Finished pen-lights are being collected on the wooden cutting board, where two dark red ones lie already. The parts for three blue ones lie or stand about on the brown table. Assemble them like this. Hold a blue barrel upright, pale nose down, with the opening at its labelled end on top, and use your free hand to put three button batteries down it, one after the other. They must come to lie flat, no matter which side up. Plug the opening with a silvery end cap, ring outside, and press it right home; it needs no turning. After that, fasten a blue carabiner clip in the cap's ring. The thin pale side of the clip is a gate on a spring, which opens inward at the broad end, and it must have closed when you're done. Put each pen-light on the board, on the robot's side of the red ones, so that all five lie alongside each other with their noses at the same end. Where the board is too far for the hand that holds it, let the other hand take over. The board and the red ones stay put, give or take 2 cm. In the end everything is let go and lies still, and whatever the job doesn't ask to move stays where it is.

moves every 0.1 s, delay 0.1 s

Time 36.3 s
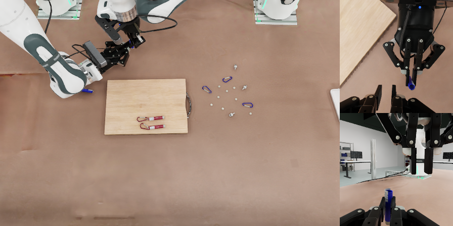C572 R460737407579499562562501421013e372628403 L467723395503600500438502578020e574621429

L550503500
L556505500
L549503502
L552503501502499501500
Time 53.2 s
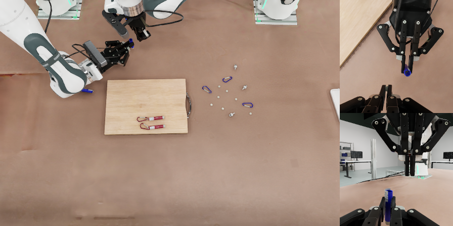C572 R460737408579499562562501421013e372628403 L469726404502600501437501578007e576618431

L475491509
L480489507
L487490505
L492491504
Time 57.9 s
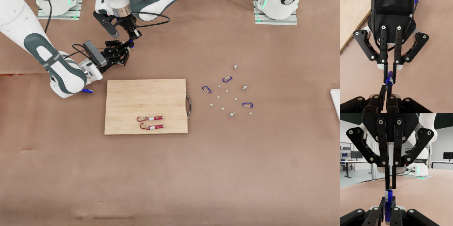C572 R460736408578499562562501422013e372628403 L462730408504600503438500578007e569626430

L491505496
L490505495
L490505495
L490505495
L490505495
L490505495
L491505495
L492505496
L493505498
L494504499
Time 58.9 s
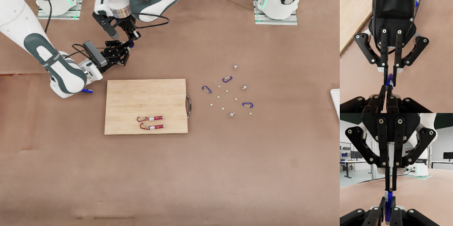C572 R460736408578499562562501422013e372628403 L461730407503600503437500578007e569626430

L497503500
L499502500
R502499501
R502499501
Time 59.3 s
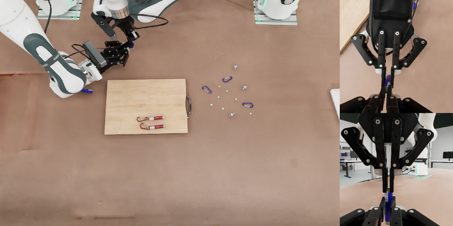C572 R460737407579500562562501421013e372628403 L459731407503600503437499578007e568627430

R502498501
R502498501 L501500500
R502499501 L501499500
R502499501 L501499500500500499514
R502499501 L501498500500500499513
R502499501 L501498500500500499513
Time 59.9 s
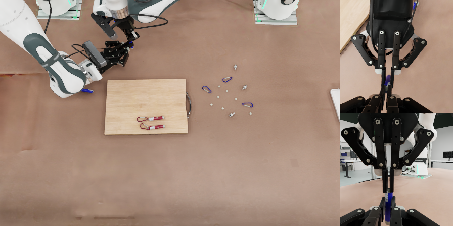C572 R460737407579499562562501421013e372628403 L459731407503600503437499578013e568628430

L502499500
R499501498 L502485500
R498502498 L502472500
R498502498 L503465499
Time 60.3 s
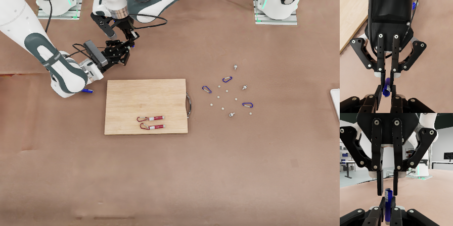C572 R461736408578499562562500422013e372628403 L459731407503600503437499578020e568628430

R498502498 L506463499
R498502498 L517471494
R498501498 L528480489
R499501498 L539490483
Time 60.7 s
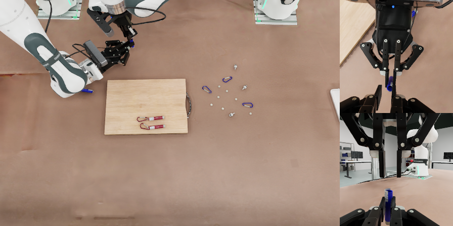C572 R460736408578499562562501422013e372628403 L458724405503600502438501578020e568627431

L549498479501500500500
L553501479
L555503484501500502500
L557503488
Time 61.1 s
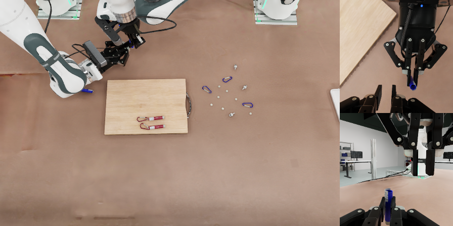C572 R460737408579499562562501421013e372628403 L467724395504600501438502579020e574622428

L558502492501499503500
L560502494500499503500
L561502495
L562503496
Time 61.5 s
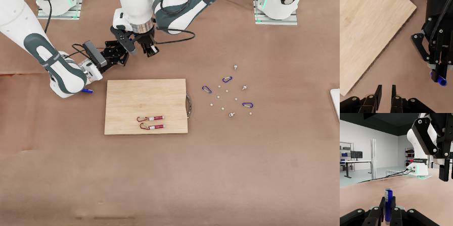C572 R460737408579499562562501421013e372628403 L479727387502600500439501579020e582616427

L562503496500499502500
L561504496500499503500
L561504495500498503500
L562504495500498503500
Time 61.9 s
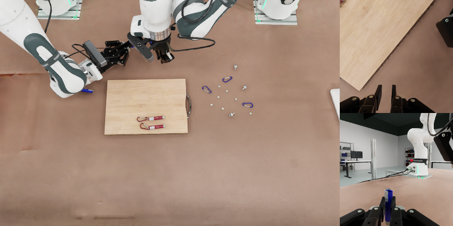C572 R460737408579499562562501421013e372628403 L491730383501600499439501579020e588611427

L562504494500498502500
L561504494499498502500
L561504494499498502500
L560504494499498503500
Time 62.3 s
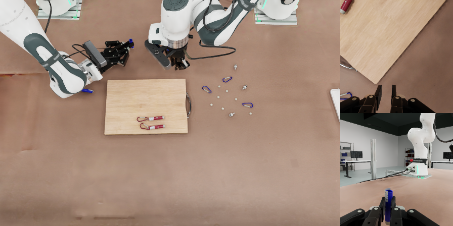C572 R460736407579499562562501421013e372628403 L506733376499600498439501579020e596606428

L560504494499498503500
L561504493499498503500
L561504493499498502500
L561504494499497502500
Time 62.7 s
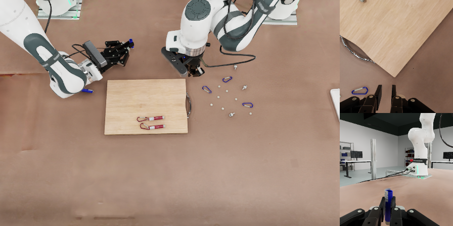C572 R460736407579499562562501421013e372628403 L519737370497600498440500580020e601604429

L560504494499497502500
L559504494498497502500
L559504494498498502500
L559504495498498502500
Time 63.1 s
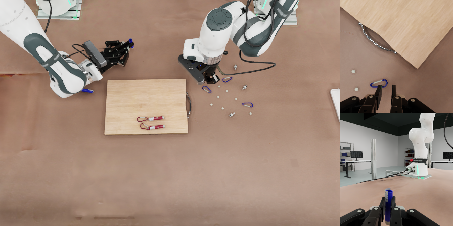C572 R460736407579499562562501421013e372628403 L533740364496600497439500580020e605602429

L559504495499498503500
L558503495499497503500
L558503495498497502500
L558504495498497502500
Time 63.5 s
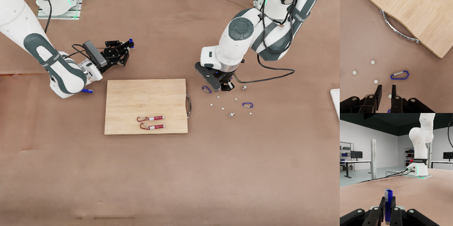C572 R460736407579499562562501421013e372628403 L547743358494600496440500580020e609601428

L557504496498497502500
L555506497498497502500
L552507498498497502500
L540504503499497502500
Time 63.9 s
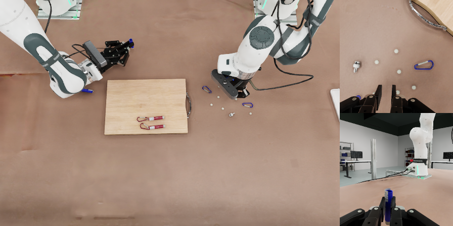C572 R460736407579499562562501421013e372628403 L560746353493600495440500580020e613601427

L530510507499497502500
L521514509500497502500
L515514511
L511517511
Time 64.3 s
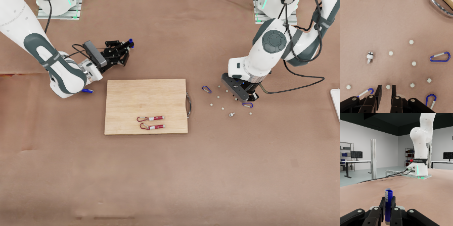C572 R460736407579499562562501421013e372628403 L568749351493600494439501579020e615601426

L509518510
L508515510
L508514509
L508512509
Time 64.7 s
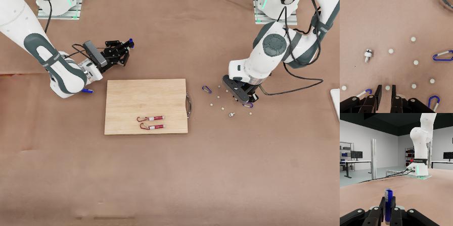C572 R460736407578499562562501422013e372628403 L568753351492599495438499579020e615603423

L507510508
L507509508
L507507508
L507507507
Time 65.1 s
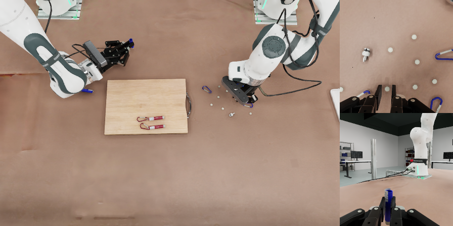C572 R460736407578499562562501422013e372628403 L569755351491599495439499579020e615604422

L506506507
L506506507
L506506507
L506506507
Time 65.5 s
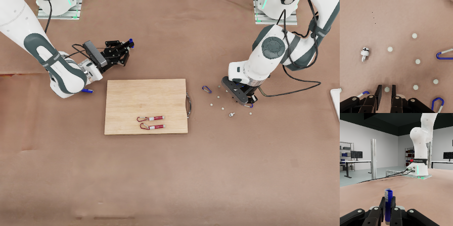C572 R460736407578499562562501422013e372628403 L569756352491599495439499579020e615605421

L506505506
L506505506
L505504506
L505503506
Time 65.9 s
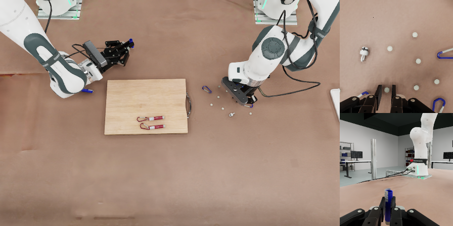C572 R460736407578499562562501422013e372628403 L569757352491599495439499580020e615605420

L505503506
L505502506
L505502506
L505502507
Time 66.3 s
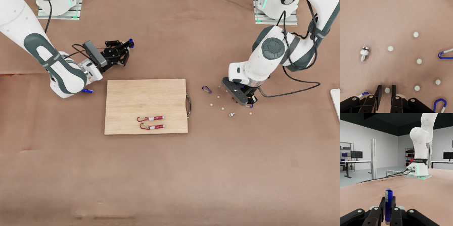C572 R460736407578499562562501422013e372628403 L569758351491599494439499579020e615605420

L504502507
L505502508
L505501508
L505489508
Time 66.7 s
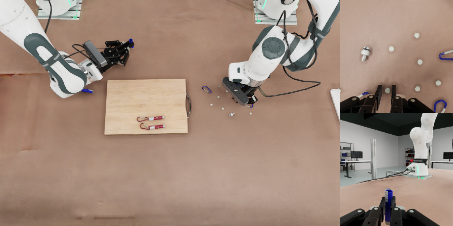C572 R460736407578499562562501422013e372628403 L569758351491599494438499579020e615605420

L505476508
L506477510
L507478513
L508487514
L508495515
L507497513
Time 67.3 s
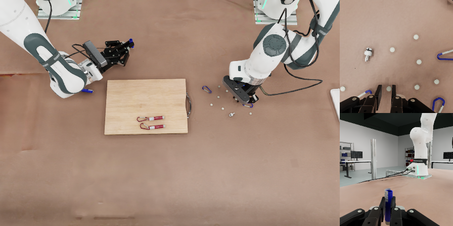C572 R460736407578499562562501422013e372628403 L569755351491599492438501579020e615604422

L506499511
L505500508
L504501507
L504501506
